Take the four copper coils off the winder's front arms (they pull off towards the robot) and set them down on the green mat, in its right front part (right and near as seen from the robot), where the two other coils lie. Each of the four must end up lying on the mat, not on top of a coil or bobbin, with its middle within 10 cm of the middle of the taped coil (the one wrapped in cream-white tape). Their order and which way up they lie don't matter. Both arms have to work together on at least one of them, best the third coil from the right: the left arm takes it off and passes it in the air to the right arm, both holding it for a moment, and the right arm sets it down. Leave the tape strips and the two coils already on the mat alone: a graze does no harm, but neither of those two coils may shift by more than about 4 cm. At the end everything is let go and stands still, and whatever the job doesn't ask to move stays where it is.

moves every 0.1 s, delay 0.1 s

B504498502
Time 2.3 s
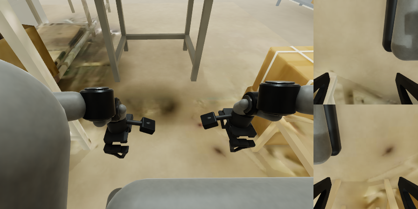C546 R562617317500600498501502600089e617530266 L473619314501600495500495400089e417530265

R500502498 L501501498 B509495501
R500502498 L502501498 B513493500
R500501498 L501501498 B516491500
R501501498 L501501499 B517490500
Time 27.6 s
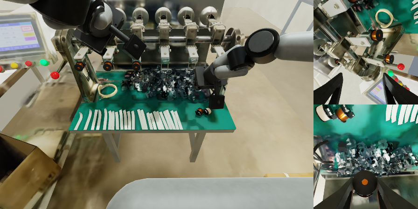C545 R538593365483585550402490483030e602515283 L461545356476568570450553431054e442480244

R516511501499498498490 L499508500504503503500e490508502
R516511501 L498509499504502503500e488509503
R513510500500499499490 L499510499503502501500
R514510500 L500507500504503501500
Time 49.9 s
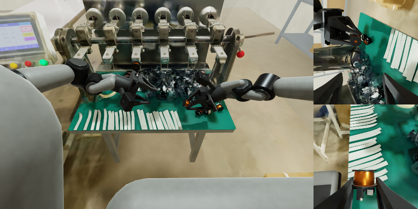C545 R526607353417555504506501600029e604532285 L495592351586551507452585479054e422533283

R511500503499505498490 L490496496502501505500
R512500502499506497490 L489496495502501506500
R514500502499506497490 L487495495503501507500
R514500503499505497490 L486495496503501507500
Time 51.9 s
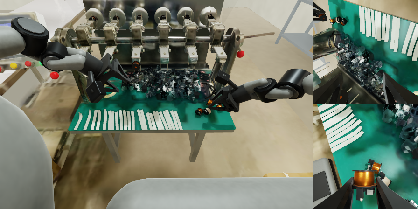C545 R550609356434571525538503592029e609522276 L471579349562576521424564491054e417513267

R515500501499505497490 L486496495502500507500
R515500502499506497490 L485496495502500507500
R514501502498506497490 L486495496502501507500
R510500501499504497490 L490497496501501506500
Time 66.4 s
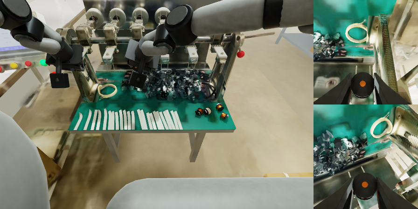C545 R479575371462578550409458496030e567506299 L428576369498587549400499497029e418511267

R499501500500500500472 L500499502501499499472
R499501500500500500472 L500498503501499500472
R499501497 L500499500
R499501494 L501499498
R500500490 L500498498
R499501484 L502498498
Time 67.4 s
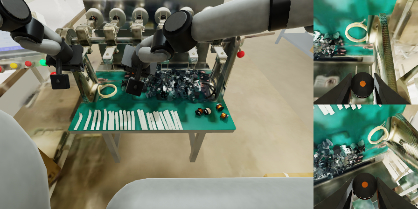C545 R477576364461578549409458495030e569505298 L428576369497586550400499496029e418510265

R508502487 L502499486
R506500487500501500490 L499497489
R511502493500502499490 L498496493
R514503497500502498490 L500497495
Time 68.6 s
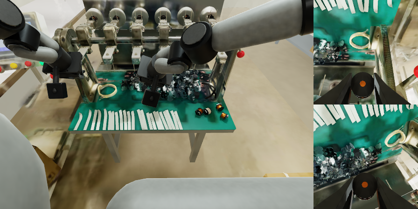C545 R491581357469581549407464500030e575501293 L430577359499587549400500497029e417507258

R516504500500502498490 L508500498
R516504499501502498490 L507500499501500500490
R515505499501501498490 L507499499
R515504500500501498490e509502496 L507500499501500500490
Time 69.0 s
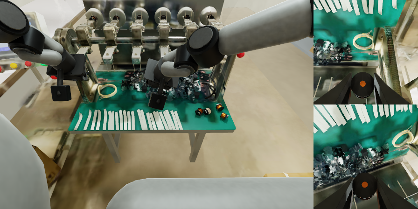C545 R496584357472582550406467502030e577501292 L433578358499587549400500499029e417507257

R515504500500502498490e509502496 L507500499
R516506498500502498490 L507500499501501500490
R509504498 L504499500
R511504499500501499490 L505500500
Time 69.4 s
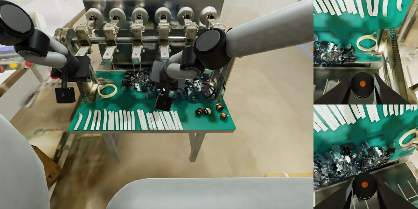C545 R501585357475583551405469503030e580501290 L436579357500587549400500500029e417507257

R513504500500501498490 L508501500
R516506498 L510502500
R515506498500502498490 L510500501501501500490
R515505498 L510501500
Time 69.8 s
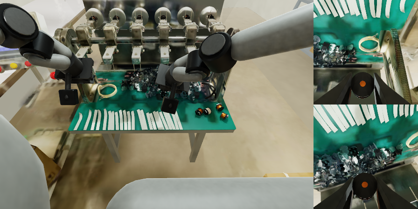C545 R506588356478584550404472505030e581501289 L439580357500587549400500500029e417508257

R514504499500501498490 L510501500
R516504500501502498490 L511502501
R514504500501502498490 L511501501501501500490
R509502499 L508500501
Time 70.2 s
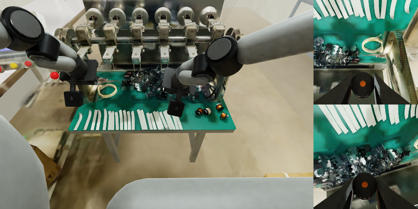C545 R512591356482584550403475507030e583501288 L442582356501587549400500501029e417508258

R509501500 L507500501
R513502500501501498490 L508501501
R517505499500502497490 L511502500501501500490
R514504499 L512502500
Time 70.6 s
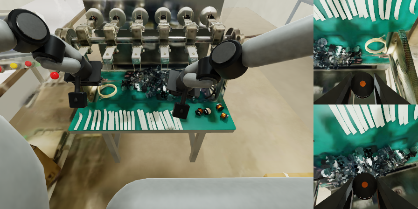C545 R516592355484585550403477509030e584501287 L445582356501587550400500503029e417508259

R514504499500501498490 L510502500
R515505499 L511502500500501500490
R515504499501501498490 L511502500
R516504499501502498490 L511503500
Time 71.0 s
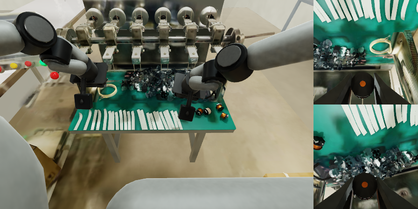C545 R522595355488586550402480510030e585501286 L449584356502587550400499504029e417509260

R509502499 L507502499
R508501500500501499490 L507502500
R512503500 L508503500501500499490
R516504499500501498490 L512504499
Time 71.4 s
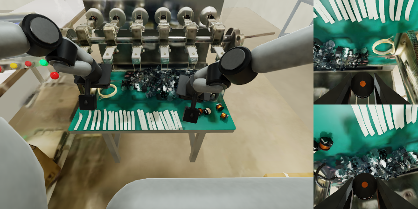C545 R525596354490586550402482511030e586500285 L452584356502587550400499505029e417509261

R516505498500502498490 L512503499500501500490
R514504500 L511503500
R515504500501501498490 L511504499500501500490
R515505499500502498490 L511504499
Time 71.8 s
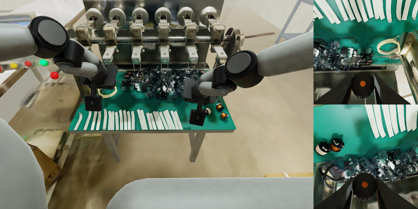C545 R531599354494586550402485513030e588501284 L457585356503587550400499507029e417509262

R515504500 L510503499
R510501501 L507502500
R512503501501502498490 L508503499500501499490
R512504500 L509504499
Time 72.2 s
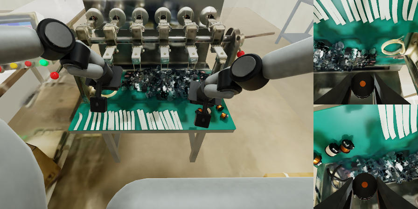C545 R536601353496587550402487515030e589501283 L460586356503586550400499508029e418510263

R515505499501501498490e507503496 L511505499
R517505500500502498490 L511505499500501500490
R517507498499502498490 L511505499
R514507497499502498490 L511505498
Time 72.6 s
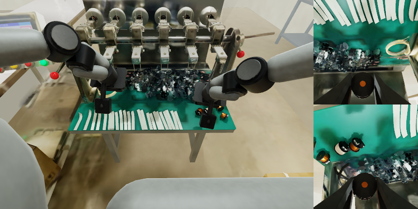C545 R541602353499586551402490516030e591501282 L464587355505586550400500510029e418511264

R517507498 L511505498500501500490
R518507499500502498490 L510505499
R512504500 L506503500
R510504499500501499490 L507504499
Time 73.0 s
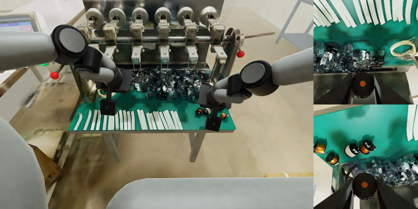C545 R546605353503587550402493517030e591502281 L468589355505586550401500511029e418512266

R512506499500502498490 L510504499500500500490
R516508499500502498490 L513506498
R516508499500502498490 L513505498500501499490
R516508499500502498490 L512506498
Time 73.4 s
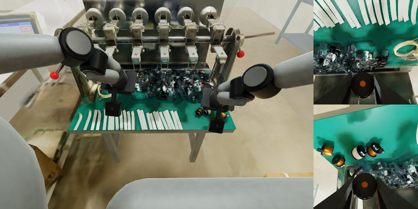C545 R550607352506587550402496518030e592502281 L471590355506586550401499512029e419513268

R516508499500502498490 L512505498
R516508499500503498490e508507497 L512505498500501500490
R511505500e508507497 L508504498
R508507500 L509505499
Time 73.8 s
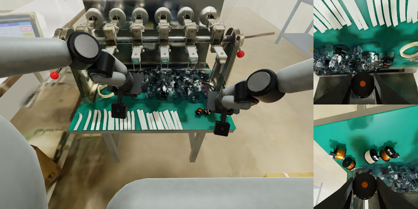C545 R556610352510587549402500521030e593504281 L476591354507586550401500514029e419514270

R505508501 L512506499500500500490
R506511501 L516506498500501500490
R507512501501500500490 L515506497500501500490
R507512501 L514506498500501500490
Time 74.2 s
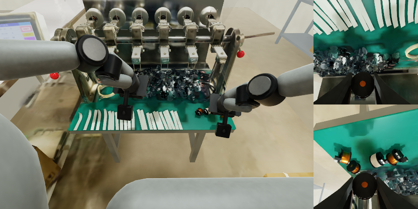C545 R559613352511586549402500522030e595506281 L480593354507586550401500515029e420515272

R506512499 L513506498
R502512500 L513505498500501500490
R498513501e504513505 L514505498
R498514500e504514505 L514506498500501500490
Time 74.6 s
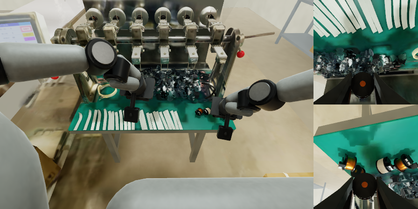C545 R561618352511586550402500522030e595509283 L486595353508586550401500517029e421517275

R500514500 L514506498
R503511502 L512506498500501500490
R501510502 L511505499
R497509501 L508504499
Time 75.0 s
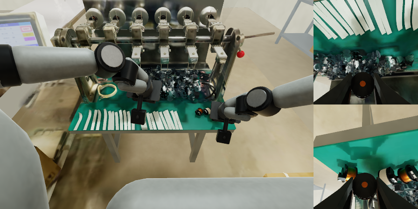C545 R562623352512586549403500522030e596513284 L491597353509587549402500519029e423519278

R498507501 L508504499501500500490
R499505501 L507504499
R498504501 L508504499500501500490
R498504501 L507503500
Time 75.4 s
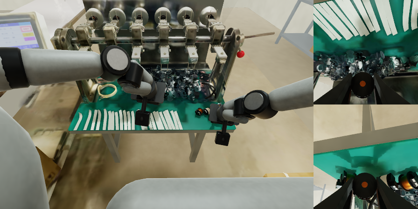C545 R561626352512587549403501523030e596515286 L494598352510586550402500520029e424520280

R499503501 L505503500
R499503501 L504503500
R498503501 L503503500
R498503501 L504503500
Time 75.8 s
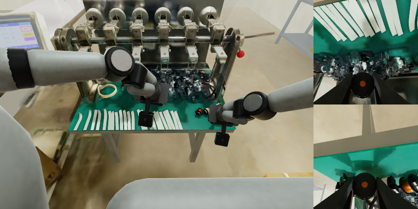C545 R561627352512587549403501523030e595516286 L497598352511586549402500521029e424521281

R498503501 L503503500
R498503501 L504503500500500500490
R498503501 L503503500
R498503501 L503503501
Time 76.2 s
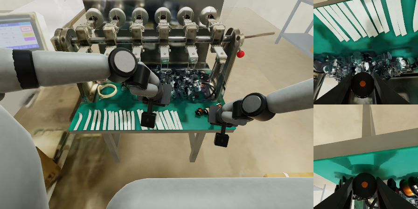C545 R561628352512587549403501523030e595516287 L499599352512586549402500522029e425522282

R499503501 L503503501
R499503501 L503503501501500500490
R498503501 L503503500
R498502501 L503503500
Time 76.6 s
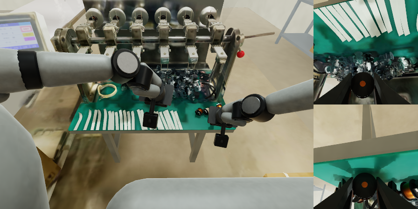C545 R561629352512587549403501523030e595517287 L500600352512586549403500523029e426523283

R498501500500500500516e503505499 L502502500
R498501501500500500516e504504499
R500501500500500500514 L498502501
R502502498 L498502501
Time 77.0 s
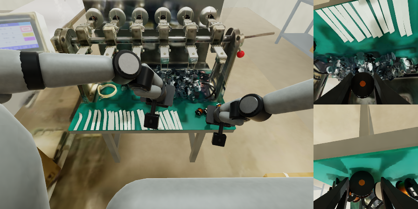C545 R560629354511586550402500522043e595518288 L501600351512586549403501523029e426523283

R502501498 L499501501
R502501498
R501500498 L499501501
R501500499 L499501501
L499501501
R502501499
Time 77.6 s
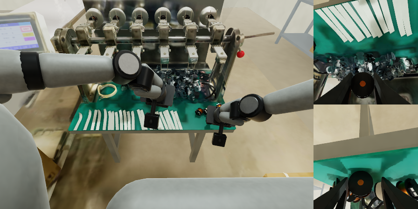C545 R560629354511586550402500522044e596519287 L501600352512586550403500523029e426523283

R502501498
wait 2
R501495499 L505502500
R501489498 L511504499
R501486498 L515504498
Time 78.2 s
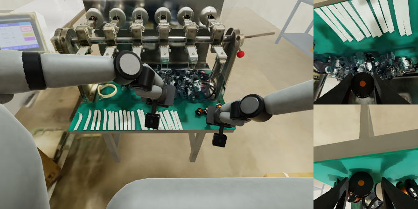C545 R560628353511586549402500521044e596518287 L502600352511586550402500522029e426524284

R502484500 L516504498
R502485499 L515504499
R502486498 L515504498
R502489499 L511504498
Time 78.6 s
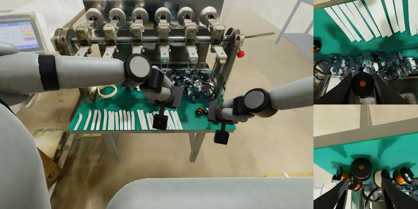C545 R560623352511586550402500521044e597514284 L508601352511586550403500522029e429526288

R504490498500501500540 L511504498
R505489497500501500540 L512504498
R507488497500501500532 L516504497
R507488497500501500512 L516504498499501500490
